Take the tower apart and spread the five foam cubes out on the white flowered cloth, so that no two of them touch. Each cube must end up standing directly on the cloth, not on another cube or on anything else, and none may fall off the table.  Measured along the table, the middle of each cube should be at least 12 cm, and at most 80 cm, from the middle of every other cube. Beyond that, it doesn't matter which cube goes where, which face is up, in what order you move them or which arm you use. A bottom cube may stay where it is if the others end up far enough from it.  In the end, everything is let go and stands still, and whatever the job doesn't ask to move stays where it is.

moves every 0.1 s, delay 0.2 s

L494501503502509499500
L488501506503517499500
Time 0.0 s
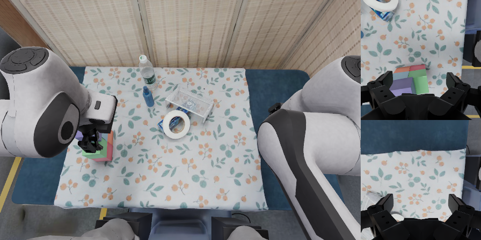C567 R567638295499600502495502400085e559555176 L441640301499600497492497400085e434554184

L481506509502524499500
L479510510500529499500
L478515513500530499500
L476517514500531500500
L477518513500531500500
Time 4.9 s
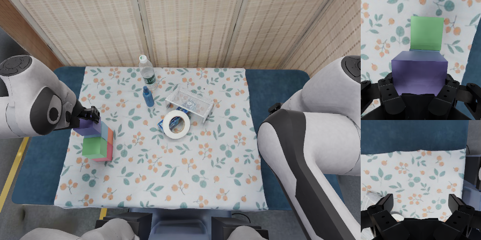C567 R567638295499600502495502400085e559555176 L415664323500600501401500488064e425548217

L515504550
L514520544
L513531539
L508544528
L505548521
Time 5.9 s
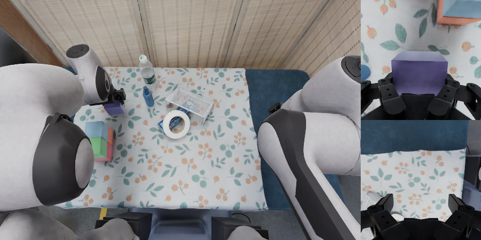C567 R567638295499600502495502400085e559555176 L425695355500600500401500488064e443560264

L500519502
L501509502
L501504502
L500501501500500500521
L500501500500500500521
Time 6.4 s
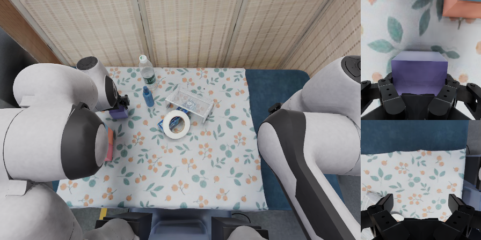C567 R567638295499600502495502400085e559555176 L426707356500600500401500488064e445567272

L500501500500500501521
L500501501500500500514
L500499501500500500506
hold
hold
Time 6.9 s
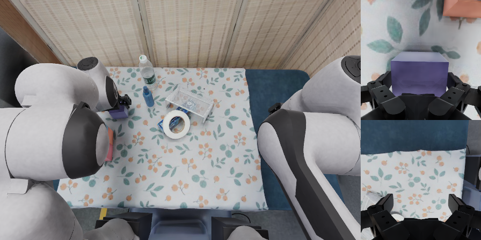C567 R567638295499600502495502400085e559555176 L426708356500600500401500488085e445567272

hold
L500484501
L500469500
L499451495
L498446488
L495451475
L492457465
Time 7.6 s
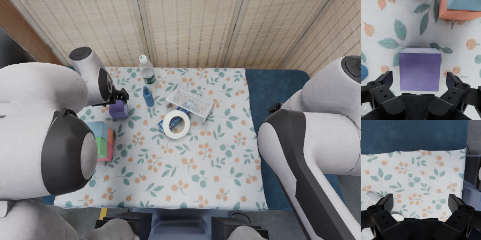C567 R567638295499600502495502400085e559555176 L425693356500600500401500488085e442561263

L490466455501501501500
L490470451
L491477448
L489480447
L488486446500501500500
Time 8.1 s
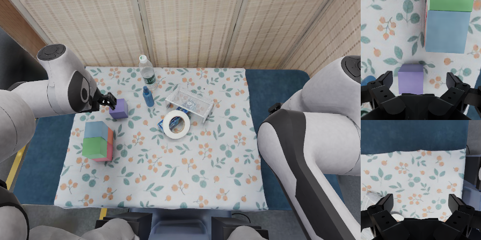C567 R567638295499600502495502400085e559555176 L421675339500600501401500489085e434549239

L488490445
L490499449
L491504455
L495513470
L497517482
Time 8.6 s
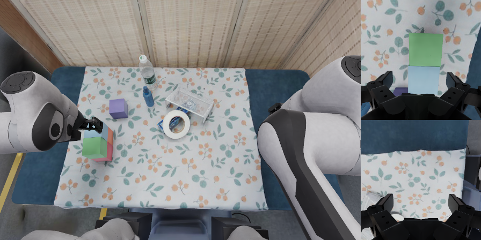C567 R567638295499600502495502400085e559555176 L414668309500600500400500490085e424549207

L499512494
L500505499
hold
hold
hold
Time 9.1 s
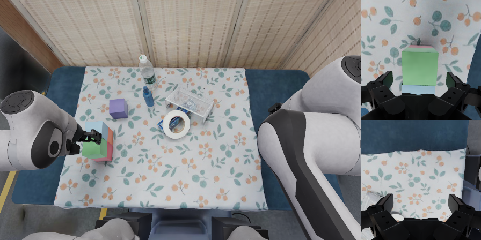C567 R567638295499600502495502400085e559555176 L412673303500600501401500490085e424549202

hold
L501513498500501500500
L502526498
L501536499
L501533502
L500517503
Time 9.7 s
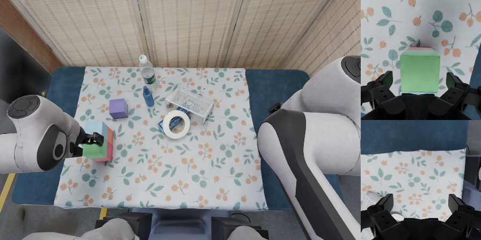C567 R567638295499600502495502400085e559555176 L413680302500600500400500491085e424549206

L500511502
L500510500
L500510500500500499460
L501506501500500499460
L500500502500500499460
